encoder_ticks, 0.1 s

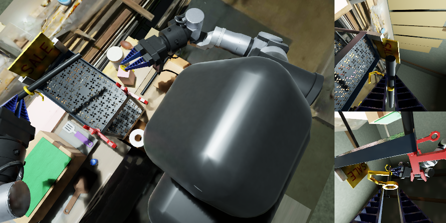R joints -3 -43 2 -100 -139 57 14, 374 -137 330, 41 91 2, -86 38 33, 29. L joints -48 66 -16 -112 76 53 -17, 524 121 438, 68 -55 -48, 47 -17 86, 14. Camera 113 25 950, 10 -16 -98, -86 -51 0
2017,1558,2071,907,464,2694,2213,29,1505,2803,1862,775,2910,2653,1852,14

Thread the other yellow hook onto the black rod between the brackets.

1986,1646,2048,904,420,2659,2241,0,1505,2803,1862,775,2910,2653,1852,0
